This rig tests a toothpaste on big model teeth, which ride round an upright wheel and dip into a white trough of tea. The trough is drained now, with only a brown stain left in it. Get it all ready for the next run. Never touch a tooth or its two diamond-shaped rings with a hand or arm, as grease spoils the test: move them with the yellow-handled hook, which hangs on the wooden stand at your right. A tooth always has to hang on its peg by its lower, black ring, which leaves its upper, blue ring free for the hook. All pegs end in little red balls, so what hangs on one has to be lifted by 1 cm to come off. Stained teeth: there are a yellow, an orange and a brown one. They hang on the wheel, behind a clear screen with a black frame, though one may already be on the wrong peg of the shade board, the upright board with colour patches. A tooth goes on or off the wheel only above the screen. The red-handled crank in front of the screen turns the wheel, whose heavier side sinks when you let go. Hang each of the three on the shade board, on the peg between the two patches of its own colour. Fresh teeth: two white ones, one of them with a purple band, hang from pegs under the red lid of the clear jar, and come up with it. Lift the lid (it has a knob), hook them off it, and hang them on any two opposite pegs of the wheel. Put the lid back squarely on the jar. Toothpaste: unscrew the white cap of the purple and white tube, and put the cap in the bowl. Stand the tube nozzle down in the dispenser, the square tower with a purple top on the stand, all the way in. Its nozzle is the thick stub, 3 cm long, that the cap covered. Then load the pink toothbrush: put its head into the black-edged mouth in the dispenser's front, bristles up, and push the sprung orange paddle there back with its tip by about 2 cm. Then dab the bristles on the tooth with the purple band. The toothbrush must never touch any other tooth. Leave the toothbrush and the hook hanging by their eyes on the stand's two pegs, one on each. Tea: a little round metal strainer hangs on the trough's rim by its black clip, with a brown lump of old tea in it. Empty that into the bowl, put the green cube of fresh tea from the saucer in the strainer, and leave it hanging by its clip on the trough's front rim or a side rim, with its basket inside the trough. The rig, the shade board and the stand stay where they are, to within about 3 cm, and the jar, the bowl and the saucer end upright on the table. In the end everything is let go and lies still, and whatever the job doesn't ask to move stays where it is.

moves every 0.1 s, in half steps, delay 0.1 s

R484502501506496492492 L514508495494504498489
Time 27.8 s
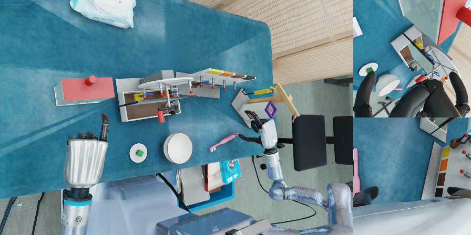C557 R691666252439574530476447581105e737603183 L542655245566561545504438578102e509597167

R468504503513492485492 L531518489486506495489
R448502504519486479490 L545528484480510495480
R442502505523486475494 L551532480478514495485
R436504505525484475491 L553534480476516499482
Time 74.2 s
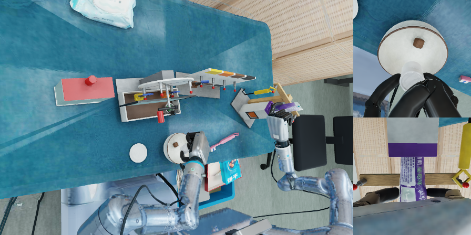C557 R728646268562516577422500563039e734599196 L625675231523593470580500560030e535604209

R500516500
R500512500
R500512500
R498514500
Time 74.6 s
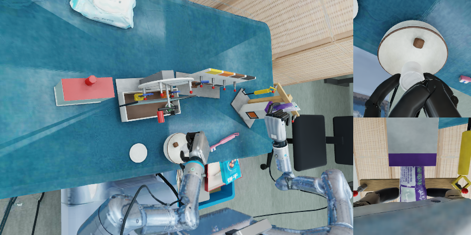C557 R728649268562516577422500563039e733601195 L625675231523593470580500560030e535604209

R498514500
R498512500
R500512500
R500514500
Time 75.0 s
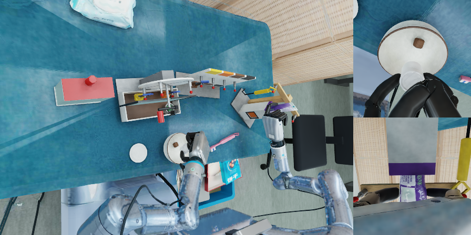C557 R728651268562516577422500563039e732604195 L625675231523593470580500560030e535604209

R500516498
R498514498
R498508500
hold
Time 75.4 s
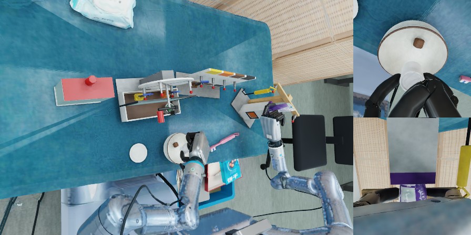C557 R728654268562516577422500563039e731606194 L625675231523593470580500560030e535604209

hold
hold
L500514500
L500526500
L500540496
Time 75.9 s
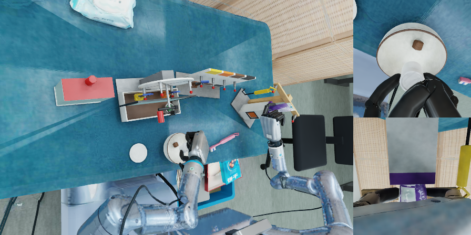C557 R728654268562516577422499563039e731607194 L625677231523593471580499560030e535606208

L500546496
L500544496
L502536496
R498502500500500500519 L502518496500500500514
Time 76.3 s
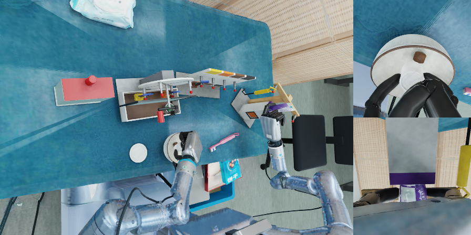C557 R728654268562516577422499563039e731607194 L625686231523593471580499560030e535610205

R498502500500500500519 L500506496500500500514
R500502500500500500515 L500500498500500500511
R500498500500500498505
hold
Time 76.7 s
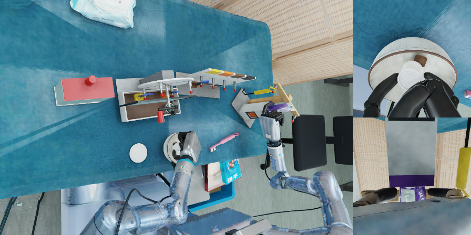C557 R728655268562516576423500563047e731607194 L625687231523593471580499561034e536612204

R500496500
R500494500
R492492490 L502488496
R483490481 L502474498
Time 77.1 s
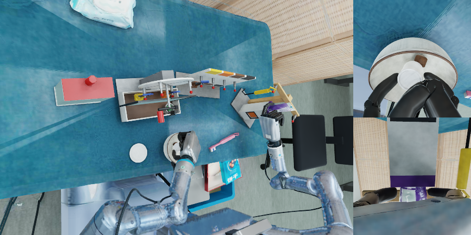C557 R728655268563516576423501563047e731606194 L625687231523593471580500561034e535611204

R477480473 L502460502
R477470471 L500454504
R483460479 L500458502e501466524
R488456489 L500466504e503468522
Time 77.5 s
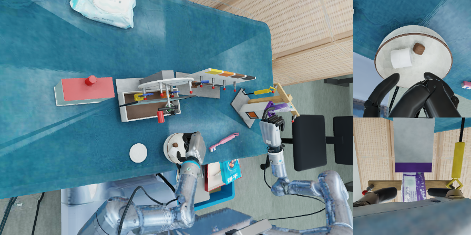C557 R724651262563516576423501564047e733603194 L625679230523593470580500561034e535607207

R496470496 L500482504
R498488500 L500492502
R498496502
R498496502
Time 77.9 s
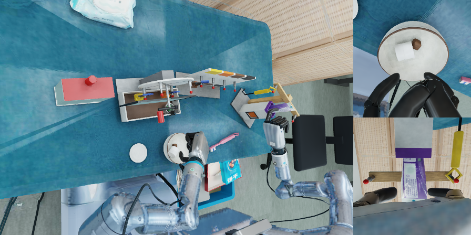C557 R723647261563516576423500563047e734599195 L625676230523593470580500560034e536604210

R498496502
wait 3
R484504503498502506500 L483492511512508507500
R468510509494504510500 L469484521525514513500
R451518518487506515496 L463482524531516515505
R445522524485508517500 L461484522529516515505
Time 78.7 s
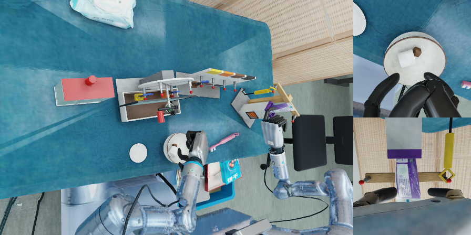C557 R718647263563521575424499565047e733599197 L621673234515597481584497555035e534601210

R450524536485506513500 L459484522529514515505
R460528544487504511500 L459482520531516515500
R480530553494500506500 L461482520531516515500
R493534558498498500500 L461482520529516515500
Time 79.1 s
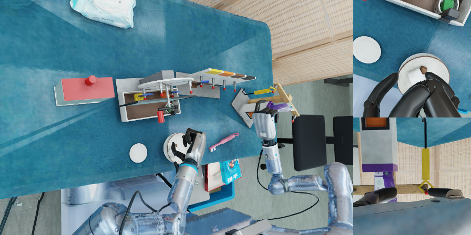C557 R709652271563533570426498567047e729599202 L613669239503600503590496544037e529598207

R504530550500498494500 L461482518529516515505
R504526540500498494500 L459482520529516517505
R505514522 L461482518529516519505e484474493
R502506506 L461480520529514519500
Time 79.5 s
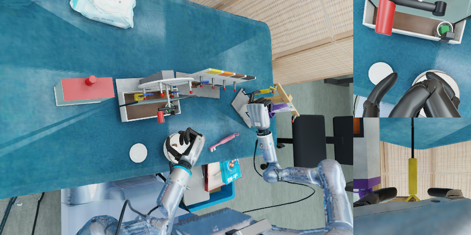C557 R709657280563531571425500566047e726602205 L606664243494597525595498532040e524593204

L477490511518508511500
L480490509516508509500
L475488511517510513500
L473490511517510513500
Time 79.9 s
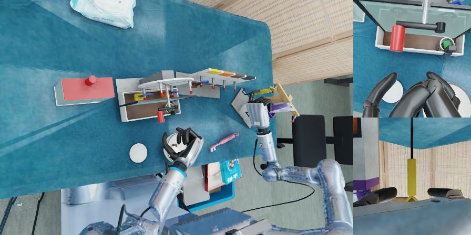C557 R709658280563531571425500566047e725602205 L601661246488591540597502524041e522589203

L486496505510506506500
L488498503506506506500
L488496505508506508500
L486496507510506508500
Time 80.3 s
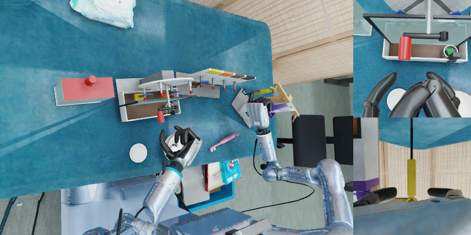C557 R709658280563531571425500566047e725602205 L598659248485587548598506520041e520586202

L488496505508506508500
L488496505508506508500
L490496506508506506500
L492498504506504504500
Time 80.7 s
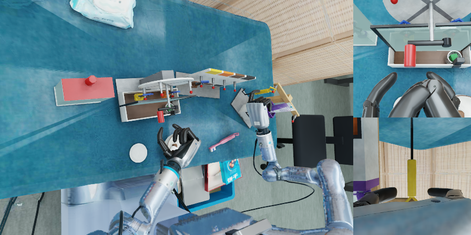C557 R709658280563531571425500566047e725602205 L596657249483583554598510516041e520584202

L496502500
L498504498
L496504498
L496504498
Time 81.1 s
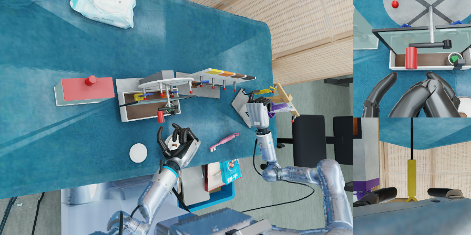C557 R710658280563531571425500566047e725602205 L595657249483581556598510515041e520584202

L498504500
L498504500
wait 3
L496510508
L493518518
R511504513 L495520524
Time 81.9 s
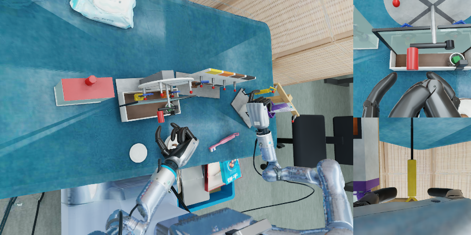C557 R710658280563531571425500566047e725602205 L594659250482582555598511516041e520584202

R521510525 L499516522
R515506519 L499508514
R509504514 L502508510
R509506516 L501508512
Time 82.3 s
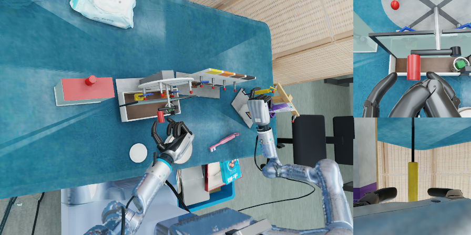C557 R713660284563532571425500567047e725603205 L593662254482581555598511516041e521585203

R509504516 L499508512
R505504512 L500506510
R504502510 L502504506
R500500506500500500460 L504500502500502500460
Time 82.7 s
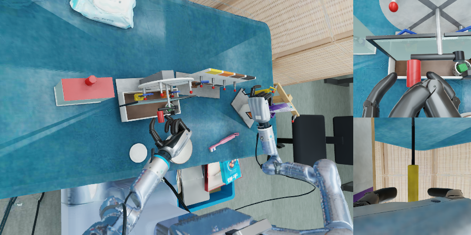C557 R715661286563532571425500567047e724605205 L592664256482581555598511516041e521586204

R496498502500500500460 L504498500500502500460
R496498502500498500488 L502498502500500502486
R496498502502498500490 L502498502500500500486
R496498502502498498490 L502498502500500498486
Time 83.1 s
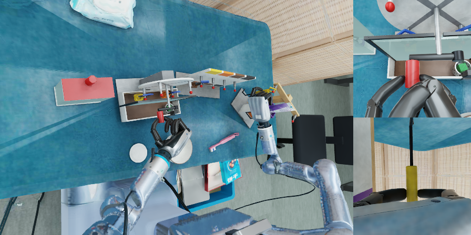C557 R716661287563532571426500567015e724605205 L593664256482582555598512515018e522586204

R496498500500498500490
R496492500 L502496502
R496488500 L502496502
R496484502
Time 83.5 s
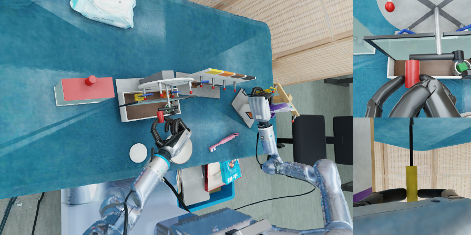C557 R716660286563532571425500567015e724604205 L593664256482582555598511515018e522586204

R496484502 L500496502
R496488502
R496492502
R496494502
